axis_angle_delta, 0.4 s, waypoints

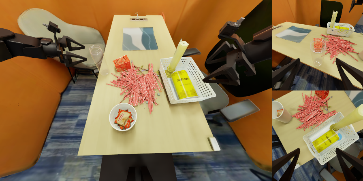R 435 -242 220, 24 40 -88, 87 -49 1, 99. L 608 277 165, 33 -87 -38, -94 -35 0, 99. Base. Camera 221 24 444, 51 -2 -86, -2 -100 1

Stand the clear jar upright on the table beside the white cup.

right position: -1.9 -0.2 -0.4; rotation: -0.58 0.59 0.57 4.7; gripper: 10.0
left position: 0.1 0.0 0.1; rotation: -0.40 -0.74 0.54 0.2; gripper: 10.0
